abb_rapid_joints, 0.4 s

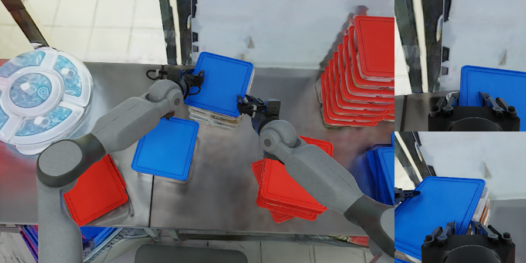R joints 22 41 -65 89 113 -18 29, 724 -148 221, 75 28 -60, 20 -96 -19, 31. L joints -28 -74 77 -55 -120 17 -24, 819 14 220, 77 -26 -58, -21 -96 16, 37. Camera 117 -35 1261, 41 3 -91, 7 -100 0
T_ROB_R: MoveAbsJ [22.0,41.0,-65.0,89.4,113.0,-17.8,28.9], vmax, fine, tool0;
T_ROB_R: g_MoveTo 31.4;
T_ROB_L: MoveAbsJ [-28.5,-73.7,77.1,-55.4,-119.9,16.7,-23.7], vmax, fine, tool0;
T_ROB_L: g_MoveTo 37.4;

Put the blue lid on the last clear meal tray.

T_ROB_R: MoveAbsJ [20.5,41.3,-65.5,88.6,112.0,-16.1,27.6], vmax, fine, tool0;
T_ROB_R: g_MoveTo 30.2;
T_ROB_L: MoveAbsJ [-26.9,-75.3,77.8,-52.8,-118.7,16.2,-21.0], vmax, fine, tool0;
T_ROB_L: g_MoveTo 36.0;
